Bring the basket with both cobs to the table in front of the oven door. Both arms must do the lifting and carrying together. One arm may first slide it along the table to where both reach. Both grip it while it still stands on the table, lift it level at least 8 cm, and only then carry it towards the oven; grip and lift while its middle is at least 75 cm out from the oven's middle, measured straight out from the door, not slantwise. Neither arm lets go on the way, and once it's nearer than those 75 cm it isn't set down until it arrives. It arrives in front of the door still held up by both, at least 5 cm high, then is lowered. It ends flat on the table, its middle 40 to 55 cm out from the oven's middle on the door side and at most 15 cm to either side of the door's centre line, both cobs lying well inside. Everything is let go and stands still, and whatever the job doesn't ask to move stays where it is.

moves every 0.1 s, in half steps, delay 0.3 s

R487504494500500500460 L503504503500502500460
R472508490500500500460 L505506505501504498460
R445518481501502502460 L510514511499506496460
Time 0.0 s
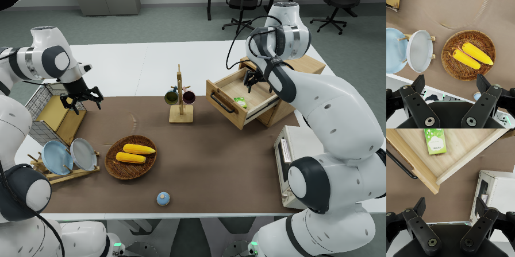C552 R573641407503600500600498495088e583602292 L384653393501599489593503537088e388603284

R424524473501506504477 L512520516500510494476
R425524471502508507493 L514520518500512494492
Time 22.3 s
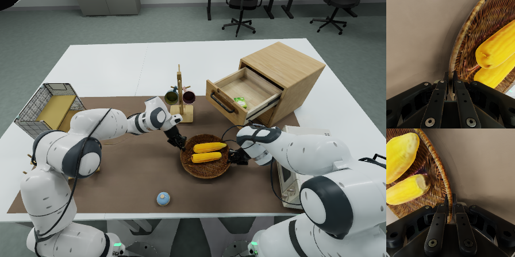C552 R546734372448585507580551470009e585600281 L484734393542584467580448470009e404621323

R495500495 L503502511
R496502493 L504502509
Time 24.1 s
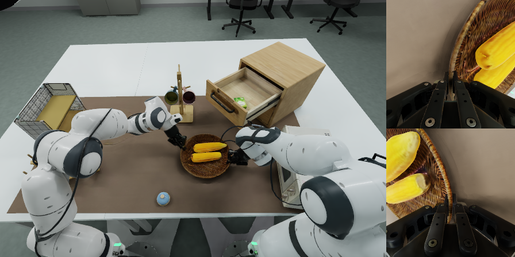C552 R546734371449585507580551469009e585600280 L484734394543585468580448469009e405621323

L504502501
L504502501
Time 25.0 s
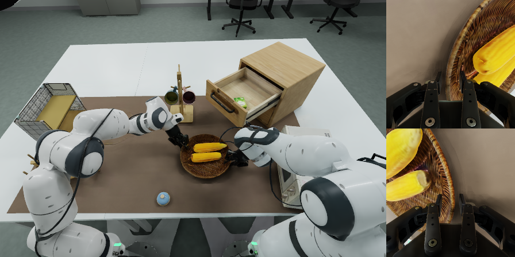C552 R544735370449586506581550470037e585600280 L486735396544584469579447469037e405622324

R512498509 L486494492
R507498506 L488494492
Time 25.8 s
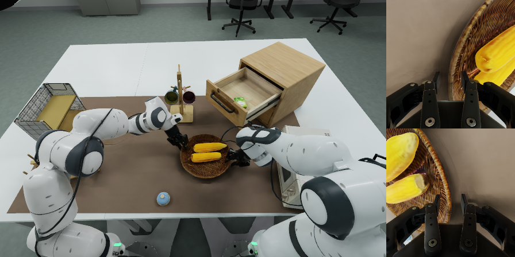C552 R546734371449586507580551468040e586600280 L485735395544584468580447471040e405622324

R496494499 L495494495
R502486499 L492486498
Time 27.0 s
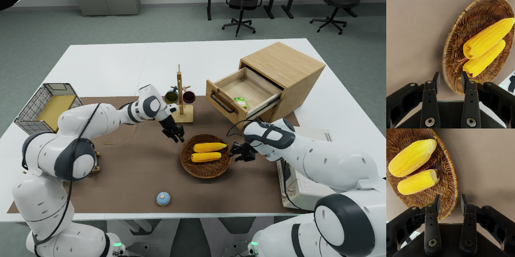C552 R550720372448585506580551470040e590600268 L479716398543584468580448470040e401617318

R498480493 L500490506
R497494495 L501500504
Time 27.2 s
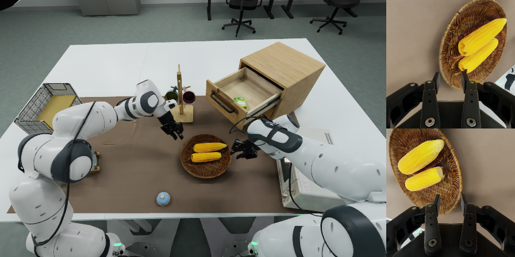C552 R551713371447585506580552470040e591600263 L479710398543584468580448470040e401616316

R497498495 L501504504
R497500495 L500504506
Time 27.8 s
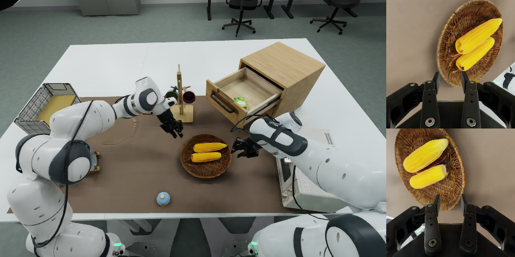C552 R551710371447585507580552469040e591601260 L479707398543584468580448470040e401615315

L503504503
L505504503
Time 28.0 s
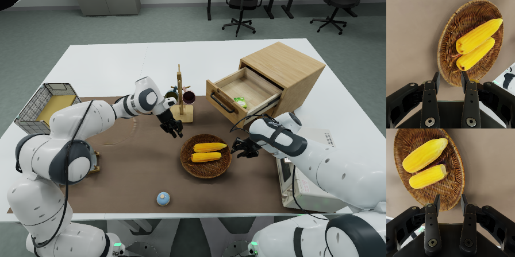C552 R551710371448585506580551469040e591601260 L478707398543585468580448470040e401615316

L505502503
L504500501
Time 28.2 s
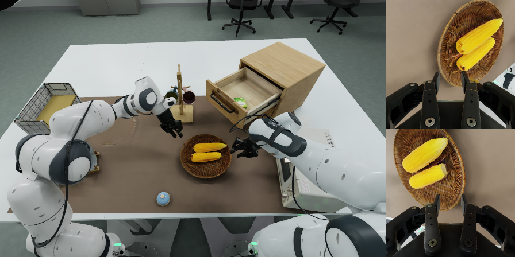C552 R551710370448585506580551469040e591601260 L478708398543585468580448470040e401615316

hold
hold
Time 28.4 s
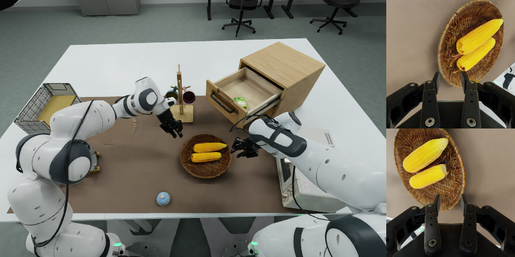C552 R551710371448585507580551469040e591601259 L478708398543584468580448471040e401616316

hold
hold
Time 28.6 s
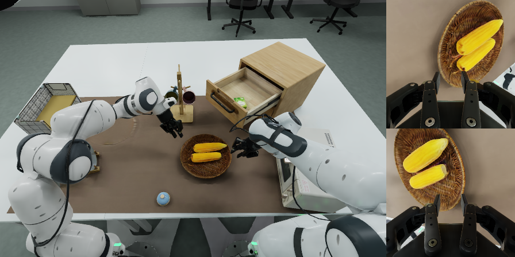C552 R551710371448585507580551468040e591601259 L478708399543584468580448471040e401616316

hold
hold
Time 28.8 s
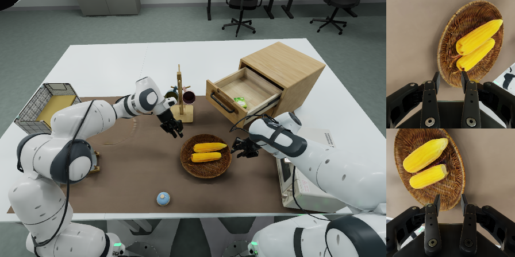C552 R551710371448585507580551468040e591601259 L479708399543584468580448470040e401616316

hold
hold
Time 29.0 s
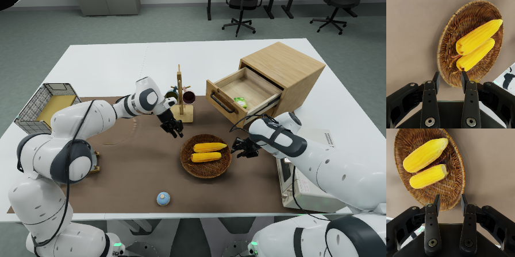C552 R551710371448585507580551468040e591601259 L479708398543584468580448470040e401616316

hold
hold
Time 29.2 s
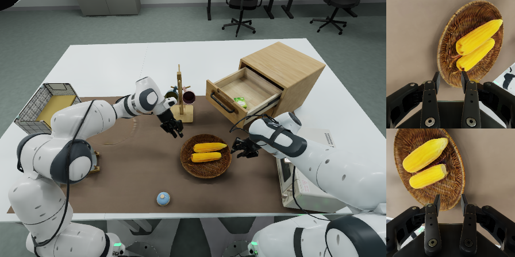C552 R551710370448585507580551468040e591601259 L479708399543584468580448470040e401616316

hold
hold
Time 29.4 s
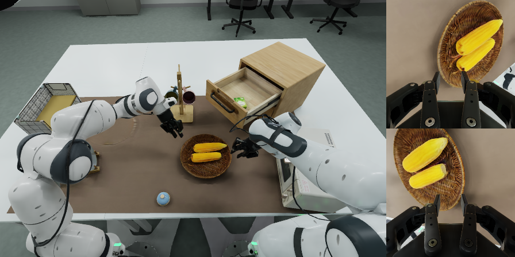C552 R551710370448585506580551468040e591601259 L479708399543584468580448470040e401616316

hold
hold
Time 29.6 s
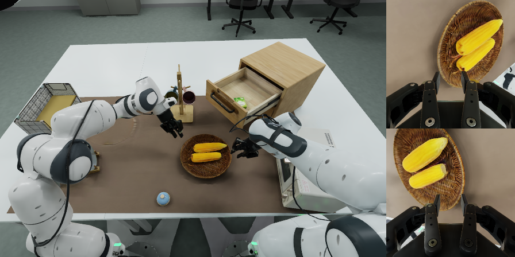C552 R551710370448585506580551468040e591601259 L479708399543584468580448470040e401616316

hold
hold
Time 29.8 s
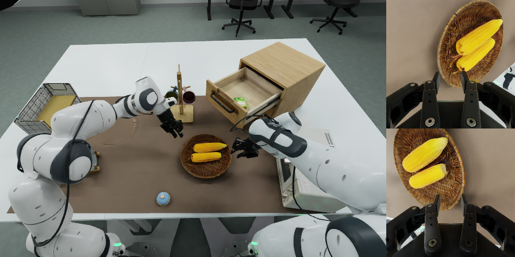C552 R551710370448585507580551468040e591601259 L479708399543584468580448470040e401616316

done
